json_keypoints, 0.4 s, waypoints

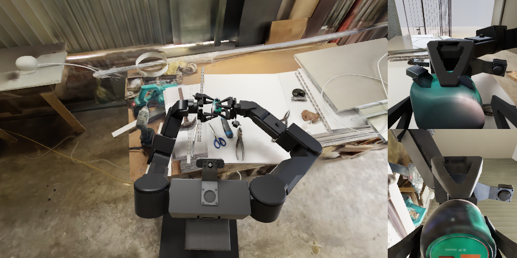R 463 -58 421, 1 100 -1, 0 1 100, 66. L 460 -49 425, 0 -100 0, -100 0 -1, 86. Camera -165 50 1281, 51 1 -86, 2 -100 0
{"right": {"points": [461.3, -178.2, 421.9, 462.8, -58.5, 378.2, 463.2, -57.9, 463.9]}, "left": {"points": [460.2, 71.0, 425.0, 407.2, -49.0, 424.7, 513.4, -49.0, 425.2]}}

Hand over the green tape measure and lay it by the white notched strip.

{"right": {"points": [461.0, -177.9, 424.4, 463.1, -58.4, 399.7, 463.1, -57.5, 444.6]}, "left": {"points": [460.4, 70.9, 424.8, 438.8, -49.2, 424.4, 482.5, -49.1, 424.7]}}
